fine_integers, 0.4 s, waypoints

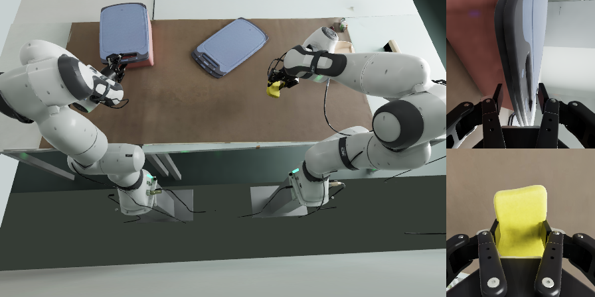R 375 -254 102, 6 36 -93, -14 -92 -37, 51. L 556 464 102, 91 -33 -24, 23 -8 97, 50. Camera -289 23 1041, 36 -2 -93, -4 -100 1
37457,-25432,10245,-27565,2111,-407,5123,55585,46434,10191,15545,10966,8542,5000

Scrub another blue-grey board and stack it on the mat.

37455,-25438,10243,-27569,2102,-409,1150,54841,46382,6887,15528,10943,8515,5015
